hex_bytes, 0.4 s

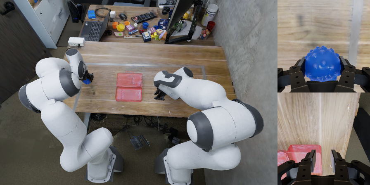R 127 993 502, -43 90 3, -4 2 -100, 27. L -401 1066 669, 0 100 1, -100 0 3, 51. Camera 1143, 0 88 47, 100 0 0

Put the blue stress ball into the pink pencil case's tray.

800800800800800800AEA8A251B7667FD7F8803DF1
